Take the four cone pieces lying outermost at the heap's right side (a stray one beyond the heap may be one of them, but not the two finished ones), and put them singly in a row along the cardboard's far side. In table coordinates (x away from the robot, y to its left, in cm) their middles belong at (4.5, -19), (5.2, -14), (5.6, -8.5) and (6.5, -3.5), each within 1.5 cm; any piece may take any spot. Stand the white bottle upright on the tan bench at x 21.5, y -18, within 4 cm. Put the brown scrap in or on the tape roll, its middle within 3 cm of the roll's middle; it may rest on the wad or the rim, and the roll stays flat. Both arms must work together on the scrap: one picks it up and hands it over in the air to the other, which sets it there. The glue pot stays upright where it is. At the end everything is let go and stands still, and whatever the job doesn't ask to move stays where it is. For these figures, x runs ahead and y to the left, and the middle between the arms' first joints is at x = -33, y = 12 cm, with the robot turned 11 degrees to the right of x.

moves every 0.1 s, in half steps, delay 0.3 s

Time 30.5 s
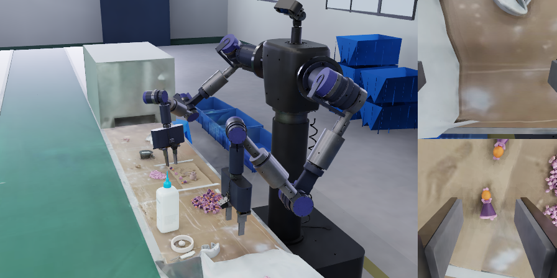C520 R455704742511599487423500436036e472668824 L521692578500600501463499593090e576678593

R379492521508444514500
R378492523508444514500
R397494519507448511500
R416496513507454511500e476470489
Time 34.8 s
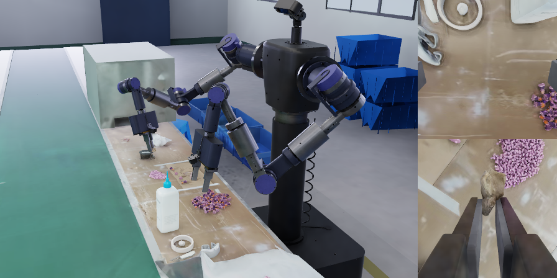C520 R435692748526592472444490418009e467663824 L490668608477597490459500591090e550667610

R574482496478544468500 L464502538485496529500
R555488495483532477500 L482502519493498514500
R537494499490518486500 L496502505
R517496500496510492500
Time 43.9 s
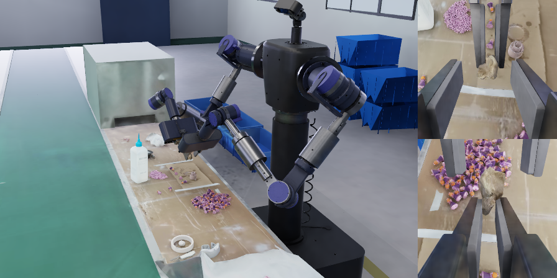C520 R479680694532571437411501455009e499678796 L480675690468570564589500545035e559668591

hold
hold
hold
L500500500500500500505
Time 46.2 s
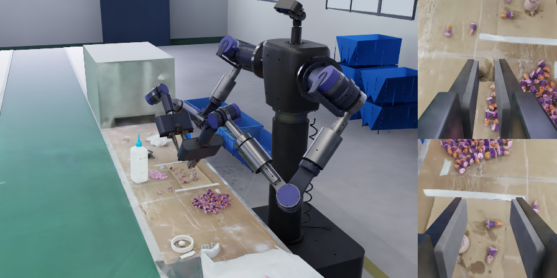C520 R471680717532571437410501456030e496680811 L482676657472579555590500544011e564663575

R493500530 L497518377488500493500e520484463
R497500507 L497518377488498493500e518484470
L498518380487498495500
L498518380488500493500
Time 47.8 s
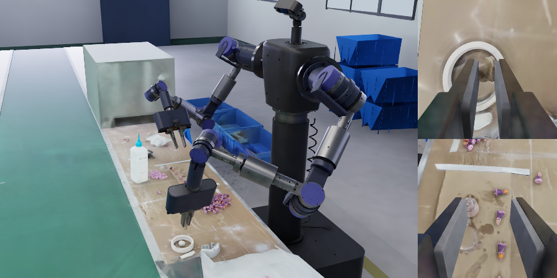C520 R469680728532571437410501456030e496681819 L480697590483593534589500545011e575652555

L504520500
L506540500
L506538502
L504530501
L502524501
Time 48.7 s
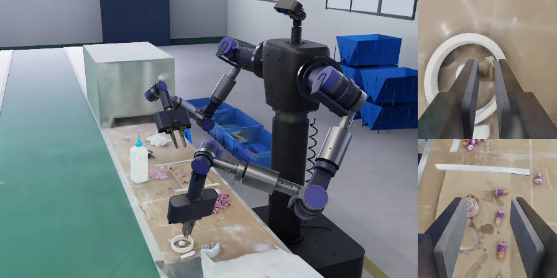C520 R469680728532571437410501456030e496681819 L481706590483593534589500545011e578655556

hold
L500500500500500500515
L500498500500500500515
L500500500500500500505
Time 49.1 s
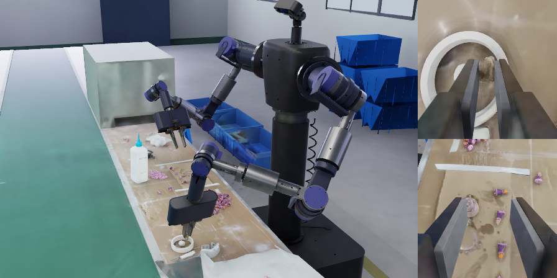C520 R469680728532571437410501456030e496681819 L481707590483593534589500545011e578655556

hold
hold
hold
L500474500
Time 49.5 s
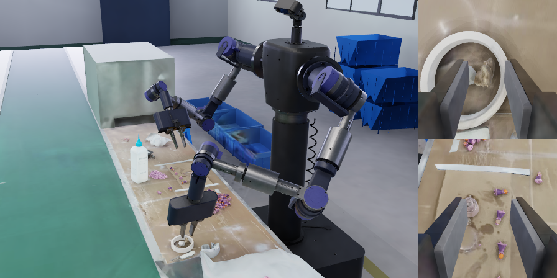C520 R469680728532571437410501456030e496681819 L481707590483593534589500545026e578655556

L502448501
L506430500
L510422495
L513430494
L515440495
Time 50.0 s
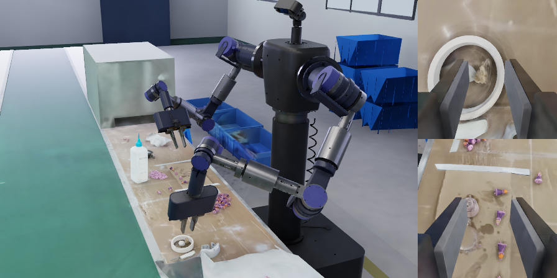C520 R469680728532571437410501456030e496681819 L482701590484593533590500544026e577654555

L510468497
L501492498
hold
hold
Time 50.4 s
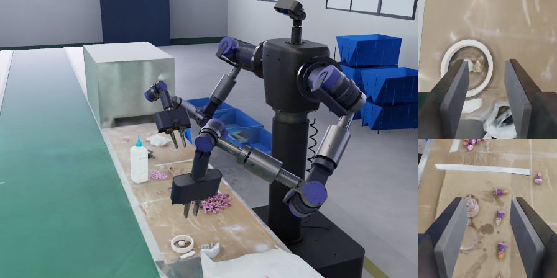C520 R469680728532571437410501456030e496681819 L484687589483593533590500544026e575650552

hold
hold
hold
hold
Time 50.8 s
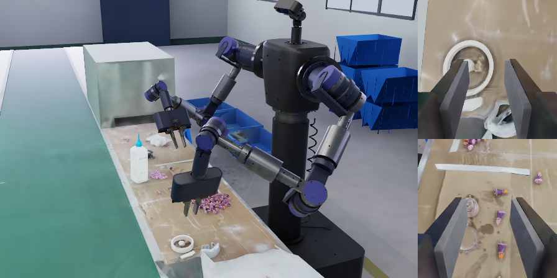C520 R469680728532571437410501456030e496681819 L484686589483593533590500544026e575650552

hold
hold
hold
hold
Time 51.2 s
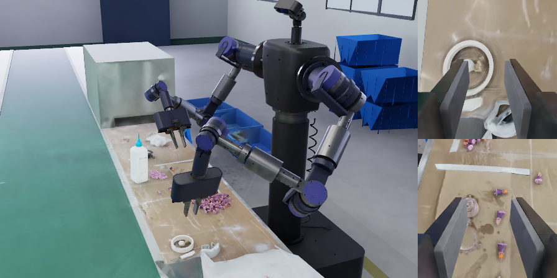C520 R469680728532571437410501456030e496681819 L484686589483593533590500544026e575650552

hold
hold
hold
hold
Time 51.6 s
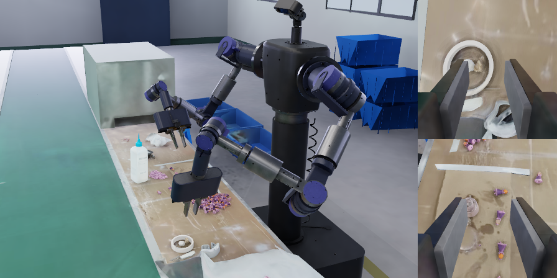C520 R469680728532571437410501456030e496681819 L484686589483593533590500544026e575650552

done
